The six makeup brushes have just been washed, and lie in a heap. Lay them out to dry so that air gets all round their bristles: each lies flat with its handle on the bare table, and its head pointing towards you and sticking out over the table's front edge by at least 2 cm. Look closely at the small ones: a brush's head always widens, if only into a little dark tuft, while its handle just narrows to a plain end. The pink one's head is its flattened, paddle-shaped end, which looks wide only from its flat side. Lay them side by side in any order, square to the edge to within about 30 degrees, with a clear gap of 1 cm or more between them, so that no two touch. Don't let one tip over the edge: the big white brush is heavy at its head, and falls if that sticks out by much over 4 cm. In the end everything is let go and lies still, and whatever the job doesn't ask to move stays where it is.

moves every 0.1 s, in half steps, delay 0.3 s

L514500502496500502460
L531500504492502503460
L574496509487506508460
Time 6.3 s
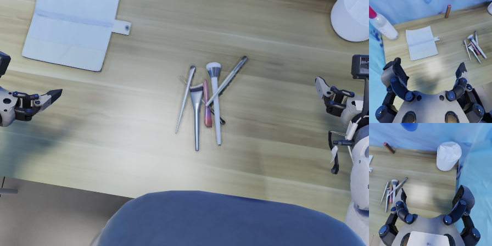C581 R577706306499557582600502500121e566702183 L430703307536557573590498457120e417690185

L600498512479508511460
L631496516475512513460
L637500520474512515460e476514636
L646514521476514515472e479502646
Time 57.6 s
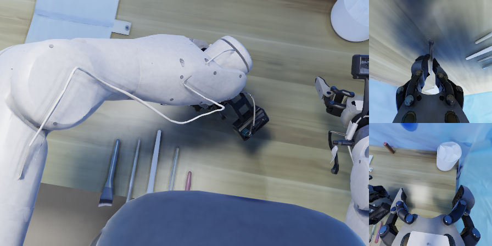C581 R577706306499557582600502500121e566702183 L513747300501600499426500433005e457631281

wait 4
L500500486500506500497
L499500472500512500497
L499502440500528500497
L496500416500542500497
L493500390500554502497
L492500382500558502497
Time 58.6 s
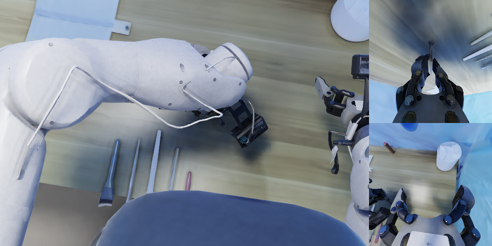C581 R577706306499557582600502500121e566702183 L513747295500600499421500439005e457629281

L493502374498560500497
L493502374498560500496
L492504382500556500497
L493504390500552500497e525514491
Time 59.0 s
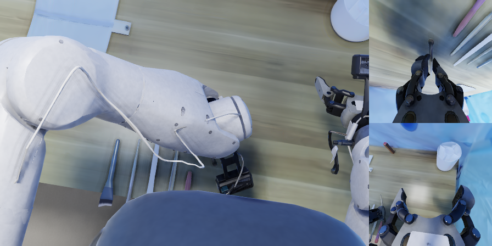C581 R577706306499557582600502500121e566702183 L512747274500600500404500472005e458625281

L493516422500536502496e517528494
L499528444498524500497
L499540472498512500497
L499546490
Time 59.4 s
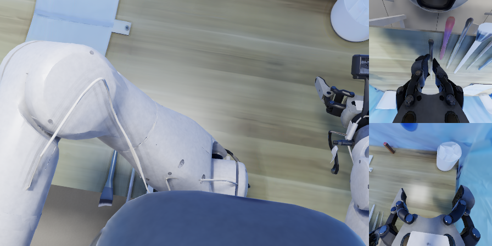C581 R577706306499557582600502500121e566702183 L510748253499600500400499509005e463626279

L500536500
L500524498e494530499
L500512498500500500514e492520501
L500506498500498500513
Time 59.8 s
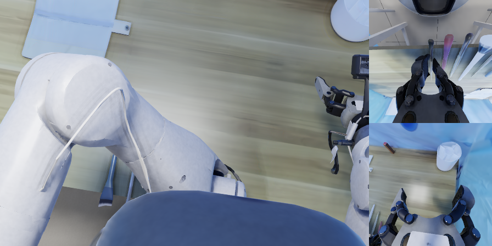C581 R577706306499557582600502500121e566702183 L509755248499600499401499517005e466632278

L502502500500500500510
hold
hold
hold
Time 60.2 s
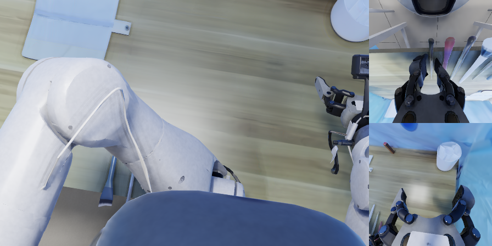C581 R577706306499557582600502500121e566702183 L509757247499600499401499517015e465635278

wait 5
L500490500
L500480500
L500452500
L500432502
L499414506502500498540
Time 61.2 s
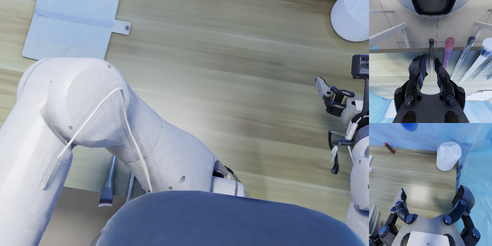C581 R577706306499557582600502500121e566702183 L509756247499600499401499517016e465634278

L491406509502500498540
L464416522502500498532
L442428533502500498513
L411454545e420426504
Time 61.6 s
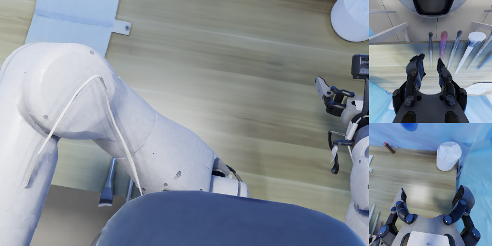C581 R577706306499557582600502500121e566702183 L509745247499600499401499517028e463626280

L394476553e413434498
L380490559
L380496555
L379498553
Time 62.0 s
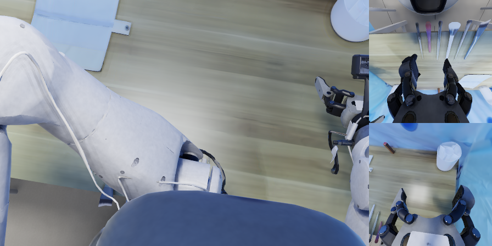C581 R577706306499557582600502500121e566702183 L496731254500600499402501518059e448610281

L379498553
L382498555
L382498555
L380498555
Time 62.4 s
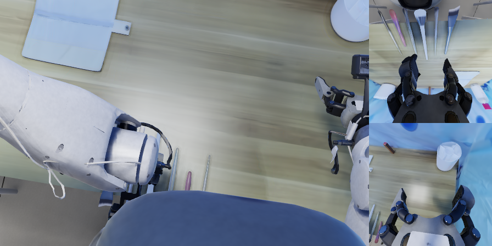C581 R577706306499557582600502500121e566702183 L475730263500600499402500518059e431603280

L380496557e427478461
L388496554e435484464
L401498548
L430498537
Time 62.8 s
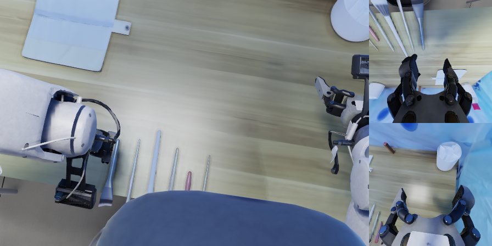C581 R577706306499557582600502500121e566702183 L449730275500600499402500518059e414596273

L453498524
L481498510
L493500505
hold
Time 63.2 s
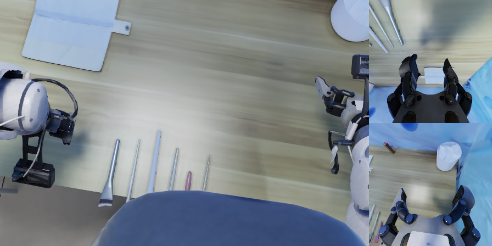C581 R577706306499557582600502500121e566702183 L432730283500600499402500517059e406594267

hold
hold
hold
hold
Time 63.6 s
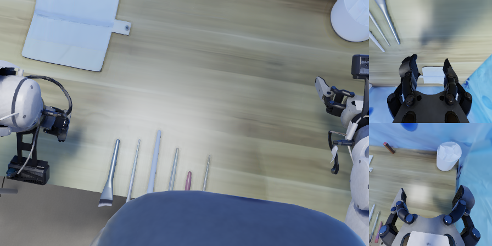C581 R577706306499557582600502500121e566702183 L431730284499600500401499517059e405593267

hold
hold
hold
hold
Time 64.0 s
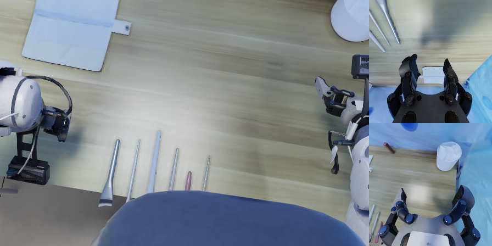C581 R577706306499557582600502500121e566702183 L431730284500600500401500517059e405593267

hold
hold
hold
hold
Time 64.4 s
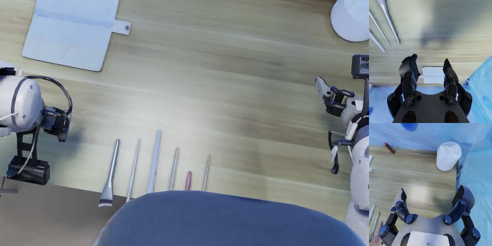C581 R577706306499557582600502500121e566702183 L431730284500600500401500517059e405593267

hold
hold
hold
hold
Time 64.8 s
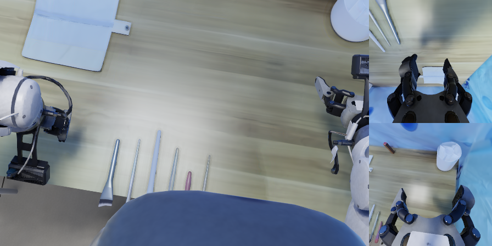C581 R577706306499557582600502500121e566702183 L431730284500600500401500517059e405593267

done
